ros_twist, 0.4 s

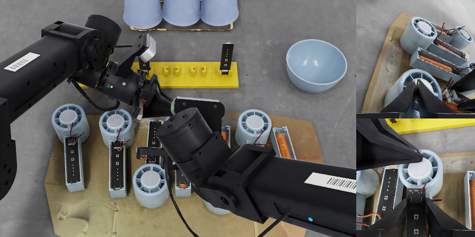R 370 -5 69, 68 21 -70, 7 -97 -23, 20. L 436 5 69, -18 -87 -45, -88 -6 46, 0. Camera 2 -1 700, 55 1 -83, 1 -100 0

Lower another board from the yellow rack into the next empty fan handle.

right_twist: {linear: {x: 0.000, y: -0.004, z: -0.004}, angular: {x: 0.00, y: 0.00, z: 0.00}}
right_gripper: {position: 0.007}
left_twist: {linear: {x: 0.001, y: 0.002, z: -0.006}, angular: {x: -0.02, y: -0.01, z: 0.00}}
left_gripper: {position: 0.000}
